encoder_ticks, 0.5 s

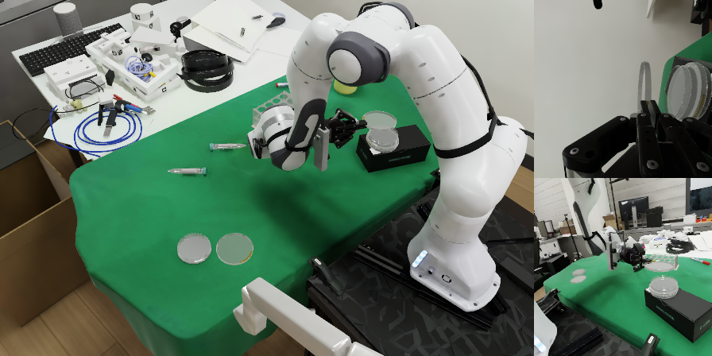R joints 14 46 -1 -113 -56 79 64, 408 -147 165, -39 -92 1, -12 4 -99, 8. Camera -213 736 1053, 52 -43 -74, -63 -78 1
2205,2571,2041,757,1409,2943,2781,8

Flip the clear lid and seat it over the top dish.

2146,2537,2101,735,1384,2916,2126,0
